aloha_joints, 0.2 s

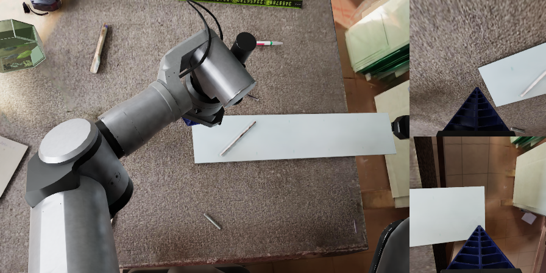R joints -24 -58 13 -80 -50 79 -86, 376 -483 48, 18 -13 -97, 5 -99 14, 0. L joints -59 22 -48 -73 51 93 57, 386 69 40, 0 0 -100, -32 -95 0, 0. Camera 141 185 841, 25 -18 -95, -2 -98 18
[-1.026, 0.389, -0.841, -1.271, 0.883, 1.621, 0.989, 0.00, -0.419, -1.012, 0.234, -1.402, -0.881, 1.385, -1.502, 0.00]

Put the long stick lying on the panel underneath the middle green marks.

[-1.050, 0.427, -0.885, -1.312, 0.940, 1.615, 0.948, 0.00, -0.419, -1.012, 0.234, -1.402, -0.881, 1.385, -1.502, 0.00]
